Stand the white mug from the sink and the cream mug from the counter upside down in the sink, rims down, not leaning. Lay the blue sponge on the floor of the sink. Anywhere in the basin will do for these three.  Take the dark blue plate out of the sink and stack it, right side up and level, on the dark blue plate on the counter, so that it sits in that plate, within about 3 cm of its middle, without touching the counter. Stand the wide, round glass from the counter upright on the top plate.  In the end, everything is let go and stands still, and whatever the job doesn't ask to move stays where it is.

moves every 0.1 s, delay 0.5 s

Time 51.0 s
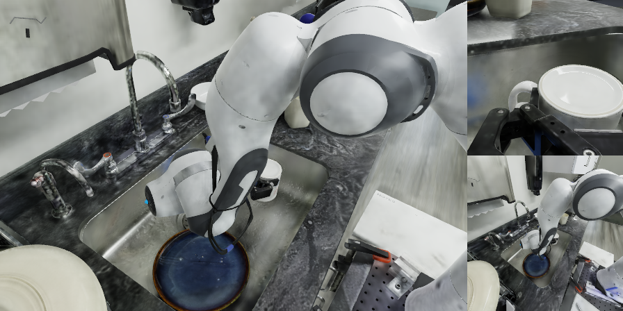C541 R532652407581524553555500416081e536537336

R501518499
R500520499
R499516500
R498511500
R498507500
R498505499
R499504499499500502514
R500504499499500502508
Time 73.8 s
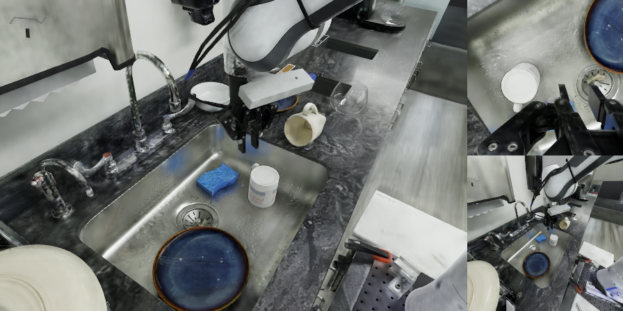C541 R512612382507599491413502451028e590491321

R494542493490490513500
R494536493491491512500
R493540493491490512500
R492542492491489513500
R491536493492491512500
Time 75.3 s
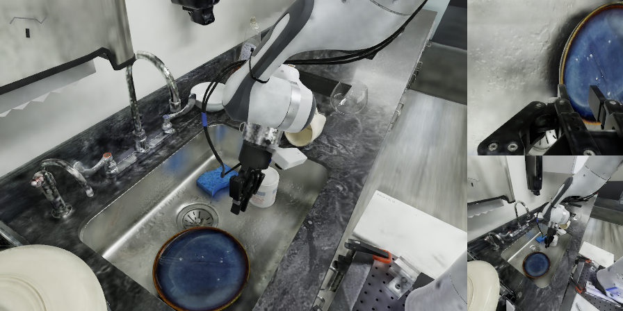C541 R509654372477587457446451432028e570504341

R490507497495498506500
R490507497495498506500
R490506497495498506500
R491503498496499505500
R491500498496500504500
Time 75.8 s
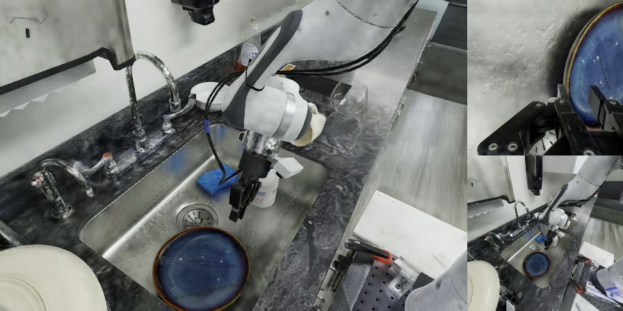C541 R508660372473584453453446430028e567509347

R491498498496500504500
R491496498496501503500
R492496498496501503500
R493496499497501503500
R494497499497500502500
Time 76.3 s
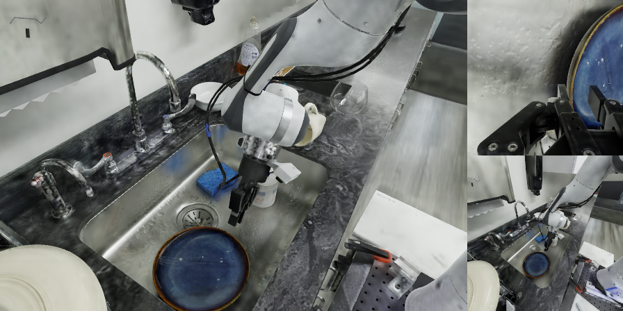C541 R507664371471582451457443430028e566512349

R497499500
R498500500
hold
hold
hold
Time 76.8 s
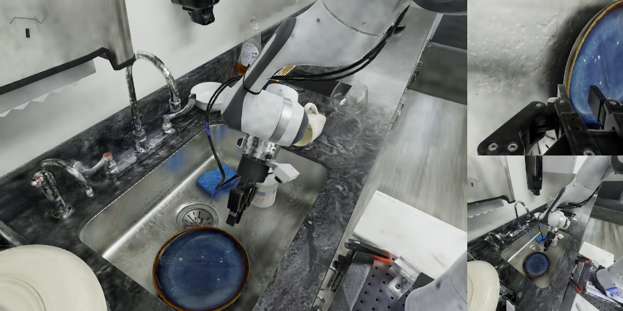C541 R506663371469581450458441431028e566512350

hold
hold
hold
R499507496501502500500
R497514492501503500500
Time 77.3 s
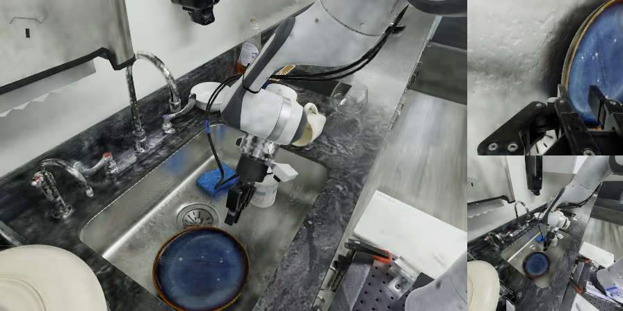C541 R505663371469580448458439432028e566513351

R496522488501504500500
R497528487502505499500
R499528489502504499500
R499526491502503499500
R499521493503502499500
R497519496503502499500
R498513499503502499500
R498509502503501499500
R500506504503501499500
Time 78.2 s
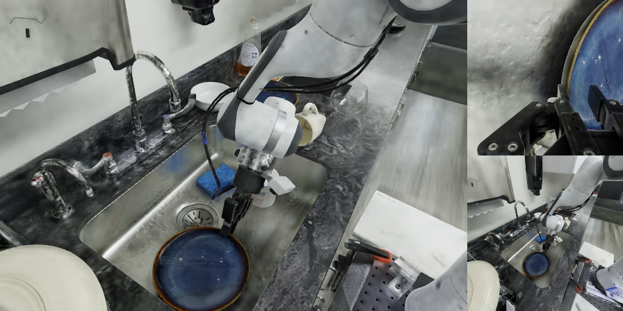C541 R503668367466578448456438435028e563516353

R500504505503501499500
R501504504503501499500
R501504504503501499500
R501504502503501499472
R501503500502500500472
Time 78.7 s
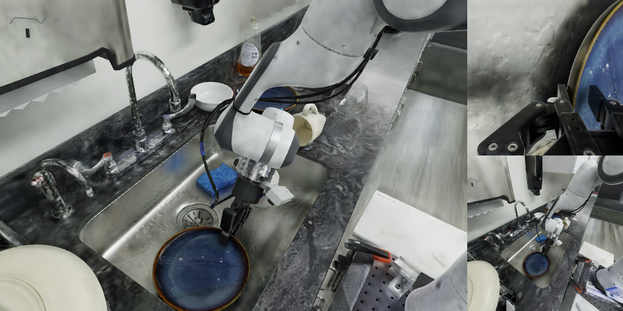C541 R502674363465578448455438436028e561519354

R501502499501500500476
R503502499501500500483
R503503499501500499483
R503503499501500499483
R503503499
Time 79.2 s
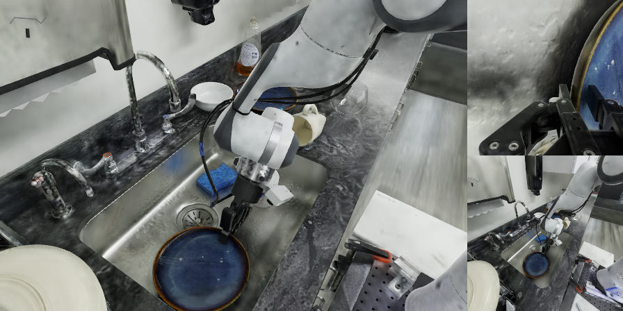C541 R502674365465579450454439435021e561519354

R503503499
R503503499
R503503499
R503493499497499502490
R504484500493499504490
R504470500488499508490
R504457500483499511490
R503446502481499513485
R501439503481499513486
R508433503486502510487
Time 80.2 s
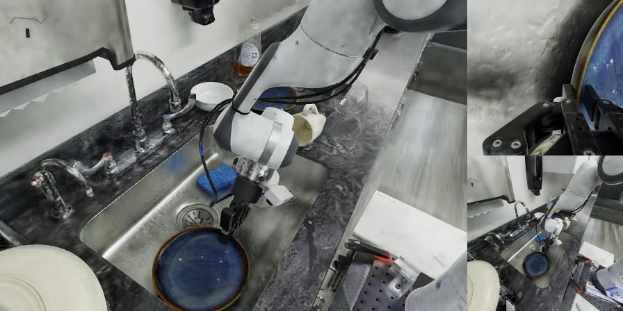C541 R501674365465579450454439435017e561519354

R514428500491505506488
R523417496494508503488
R520427491495507502488
R524419488496510501490
R527414488495513501490
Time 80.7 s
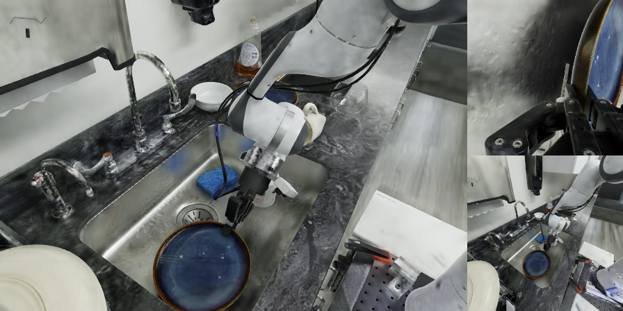C541 R503665365455566440461425447013e567517357

R521427487495511501490
R525421488495513502490
R527416488495515502490
R521429488494512502490
R523422488494513503490
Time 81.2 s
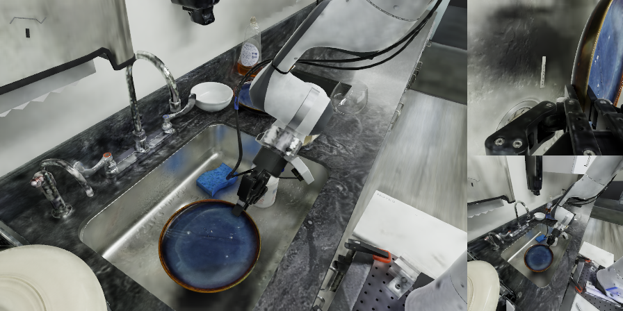C541 R509649368449565444458424450013e577506350

R525417487494514504490
R520431487494511503490
R524425487495512504490
R527420486494513504490
R523434485494510503490
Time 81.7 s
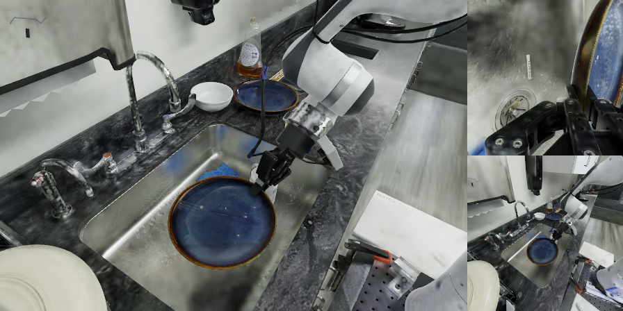C541 R517631368442566452451425456013e589494333

R527428485495511503490
R533428494495513503490
R539425504494516504490
R539437515495517504490
R536451522495515503490
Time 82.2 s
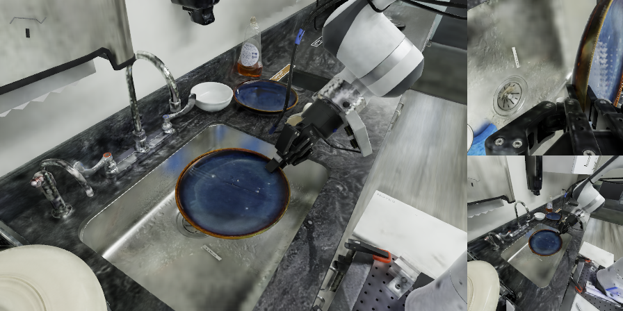C541 R524613369433564462446423465013e602489314

R531465524495513502490
R521476514494508502490
R518481518494507501490
R518482525494507501490
R521483535495509501490
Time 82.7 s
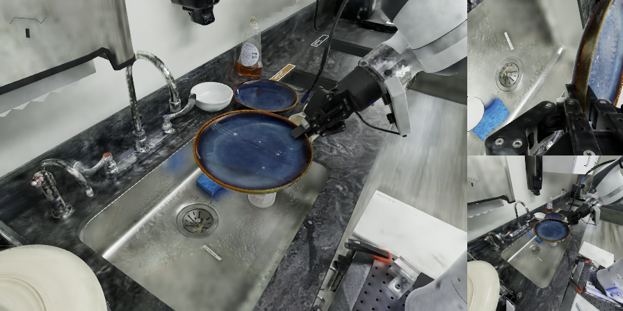C541 R536595375425562476443421476013e612490294

R517484530495507501490
R517485534495508500490
R517485536495508501490
R520484542495510501490
R515484533495508501490
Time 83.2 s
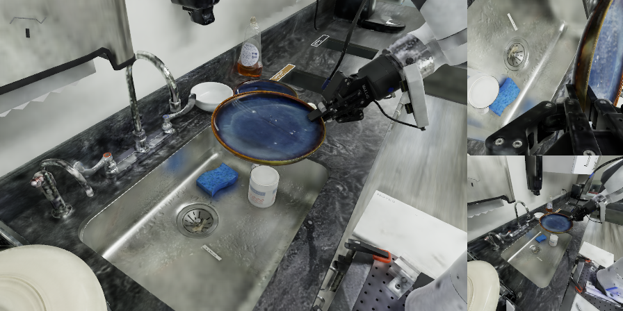C541 R544591384421560486442420485013e614491291

R516483535496508502490
R515483537496509502490
R517482543496511503490
R512481535496509503490
R513481537496509504490
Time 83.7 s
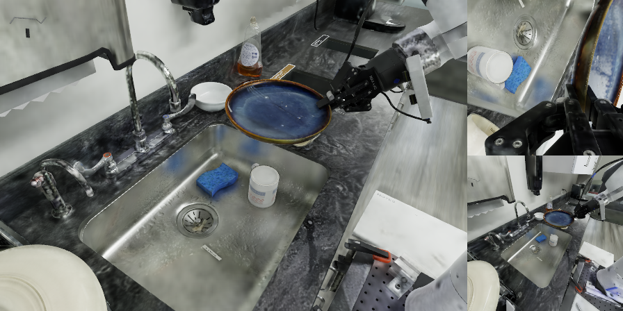C541 R551592396421561495440421492013e612489297

R514482540496510504490
R516481545496512504490
R512481536497509504490
R512482538497510505490
R512482540497510505490
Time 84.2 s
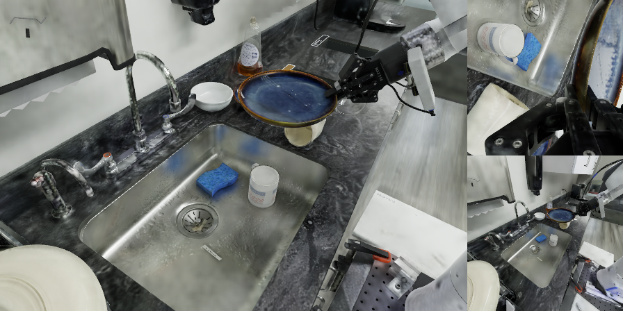C541 R559592409422562504438422499013e611489304

R515482546497512505490
R511482537497509504490
R507488539497510504490
R502494542497511505490
R500499547497513505490
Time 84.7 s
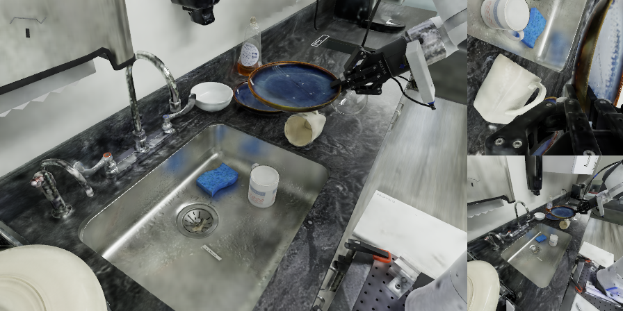C541 R565592421423562513438422506013e610488311

R497496537497509504490
R490502535498508504490
R483506535499508504490
R478511538499509504490
R481505530500506503490
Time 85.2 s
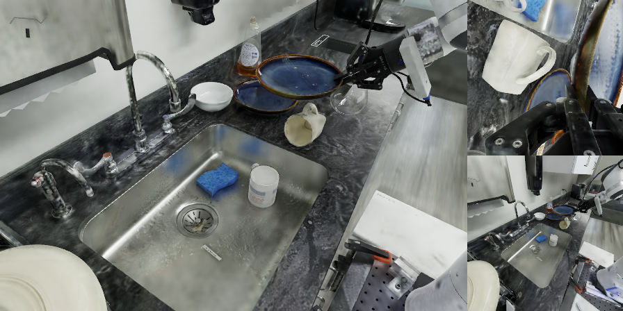C541 R571594434425562523440421515013e608489319

R480507531501506503490
R480508534502507504490
R478510538502508504490
R481504532502506504490
R480506534502506504490
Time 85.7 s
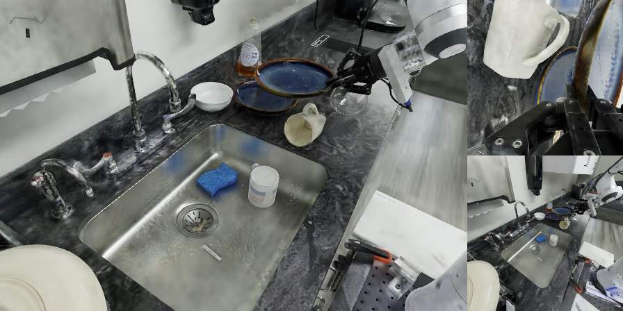C541 R570602444428562531442422524013e605491329

R479507537503507505490
R478508539503508505490
R480504535503506505490
R481502533503505505490
R482498532503504505490
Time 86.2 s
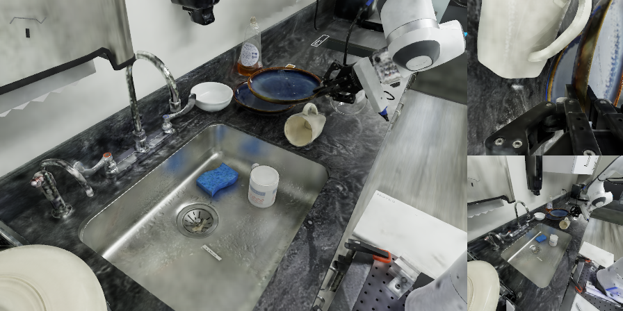C541 R565614452433564538444423531013e600495340

R484494530504504505490
R484491528504503505490
R485488526504503505490
R486486524504502504490
R486484523504502504490
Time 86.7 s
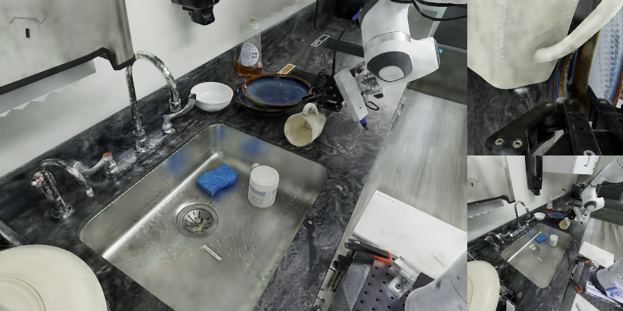C541 R561624460436563544448423536013e595500350

R486483522504502505490
R486483521504502505490
R487484521504501505490
R489482519504500504490
R490481517504500504490
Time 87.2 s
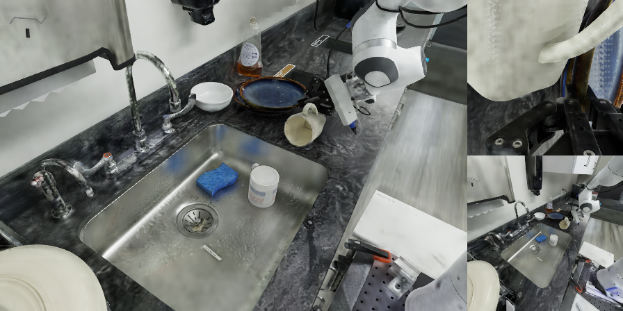C541 R559630464438563547450422539013e592504355

R490481515504500504490
R490480513503499504490
R490480513503499504490
R491480512503499504490
R491481511503499504490
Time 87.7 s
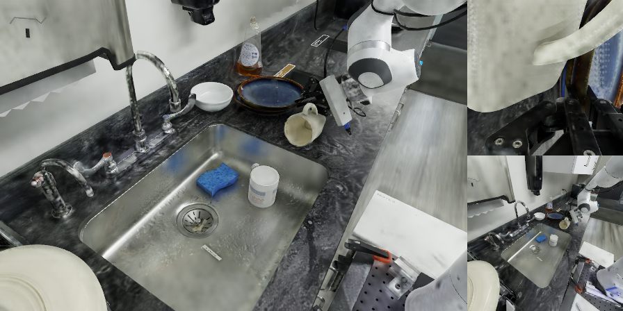C541 R558631467439562549452422540013e591506357

R493484508502499503490
R495489503501499503490
R497493500
R499496497
R501497497
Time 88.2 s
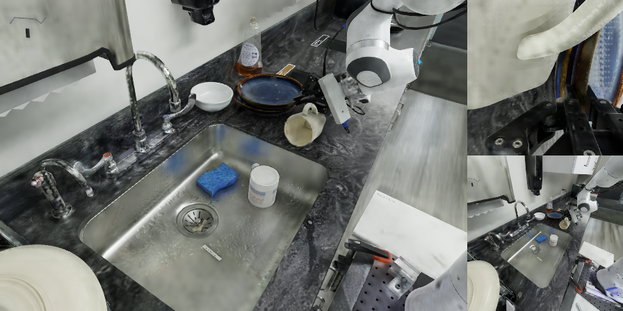C541 R557629469439561550452421538013e591506357

R502498497
R502498497
R502499497
R501499496
R501500496
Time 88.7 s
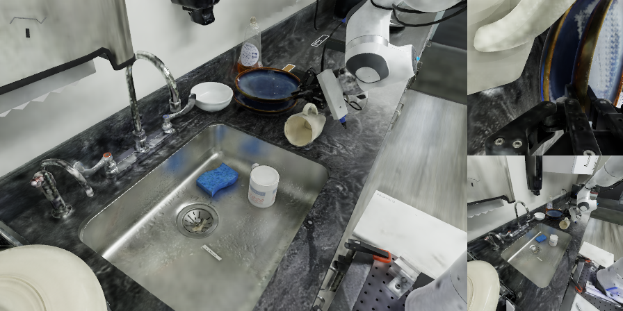C541 R555627471437559551453419536013e591506357

R500500496
R500500497
hold
hold
hold
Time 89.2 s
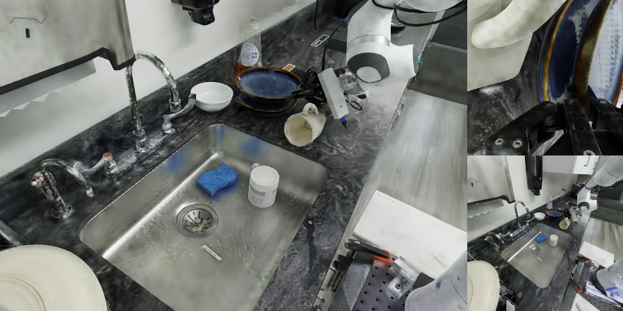C541 R555626471437559551454419537013e591506357

hold
R500507500
R500514500
R500518501
R500521502
R500518504
R501514506
R501510507502501500514
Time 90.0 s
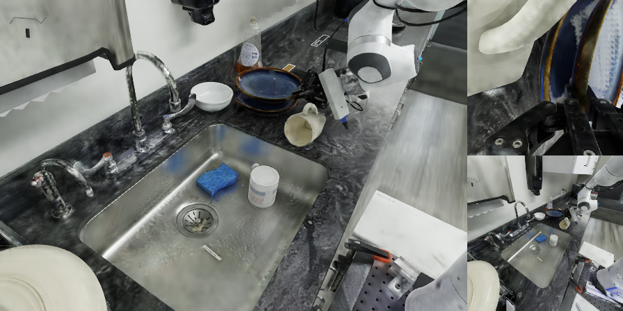C541 R555626470437559550454419537013e591506357

R501507509503501500510
R501506509503501500510
R502507508503501499500
R503509507
R502510506
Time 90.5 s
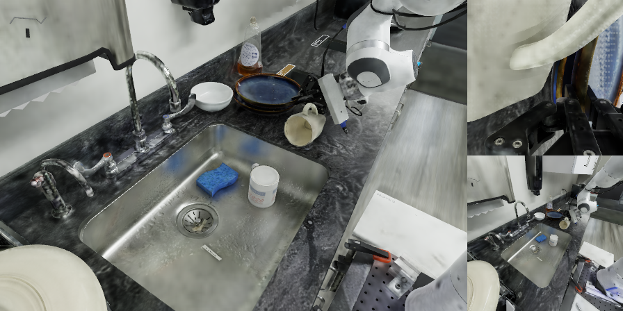C541 R555630468436560549454420539013e591507358

R501509504
R500507503
R499504502
hold
hold
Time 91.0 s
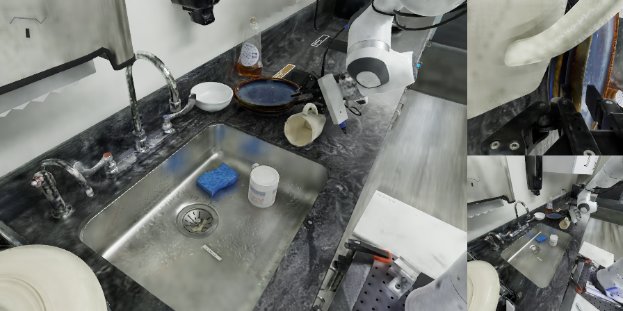C541 R555630470436558551455419537023e591507358

R506492493
R513485487
R521475483500500498500
R526467479500499497500
R528456481502497490500
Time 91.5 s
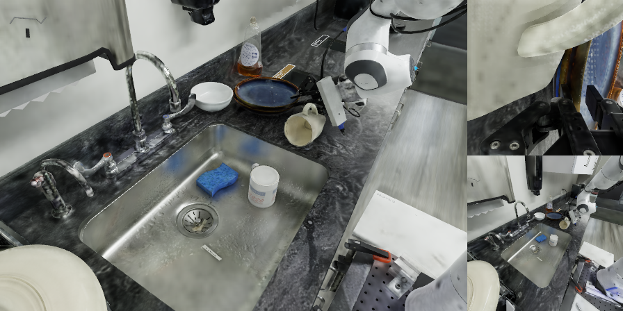C541 R556632471437558551455419536023e591508360

R528451483504495484500
R529450488504494479500
R529450491505494476500
R534461495504493475505
R539472498504493474505
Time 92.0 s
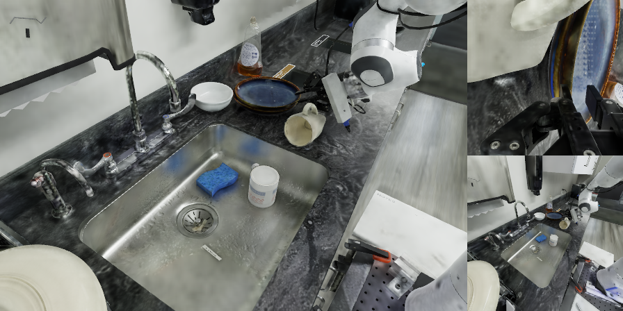C541 R560627471437558552453418535023e592506357

R532486496502496481500
R535497499501496482507
R535503501501496483507
R535505503501496483505
R526505503500498487500
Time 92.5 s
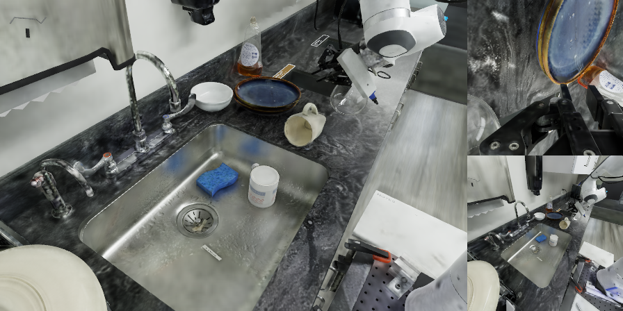C541 R570609473449568553431431522026e596499347

R522506504500498488500
R520507505500498489500
R519508506500498489500
R518508506500498490500
R516507506500498491500
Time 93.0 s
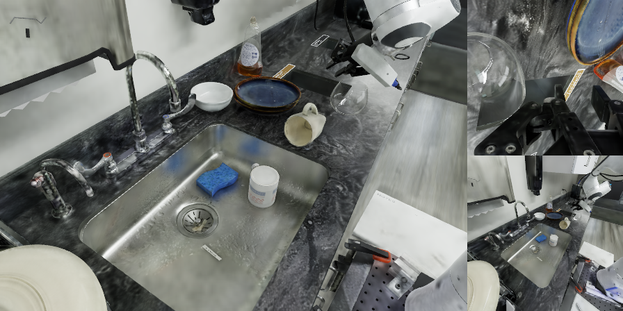C541 R583606475460575553417446514035e597497345

R515506506500498492500
R514505505501498492500
R514505505501498492500
R514505504501498492500
R511504503500499493500
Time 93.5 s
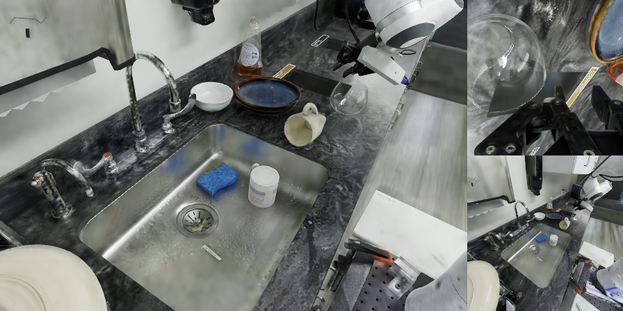C541 R588607477466578553412454511035e597498346

R509503502500499494500
R507502501500499495500
R506502501500500495500
R506502500500500496500
R505502500500500496500
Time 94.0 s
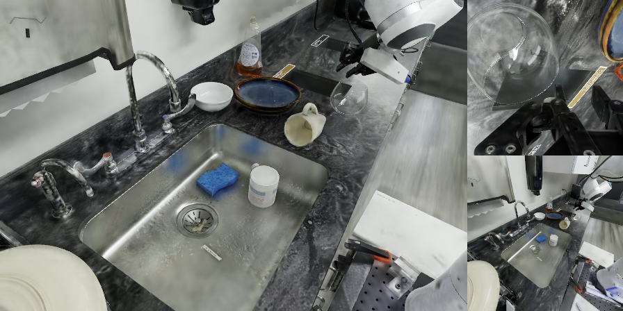C541 R592608478469579553410458509035e597499348

R504502500500500497500
R502502499
hold
hold
hold
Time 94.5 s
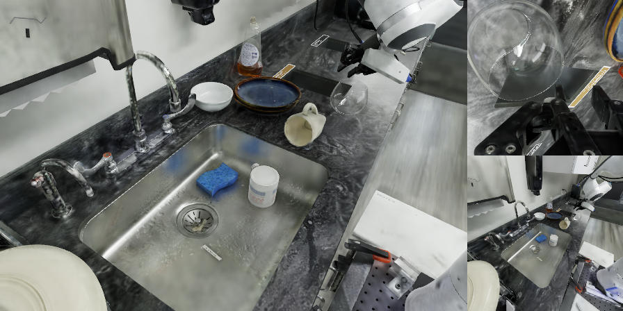C541 R593609479470579553409460508035e597499348

hold
hold
R498511498
R496522498
R494529498
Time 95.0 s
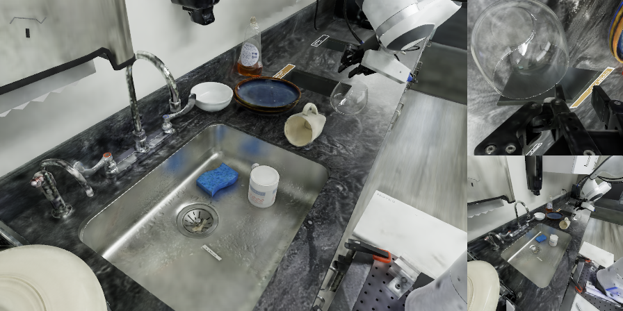C541 R594609479472580553408463508035e596500349

R493532499
R494528501
R495524503
R497513506
R499505507
R500500508
R500497507503499501500
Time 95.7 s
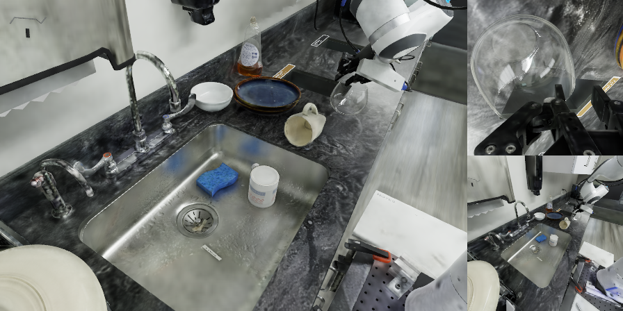C541 R592617477473581552408463510035e595501351

R500497507502499501466
R499498506502499501466
R500499505502499501469
R500500503502499501478
R500501502501499500487
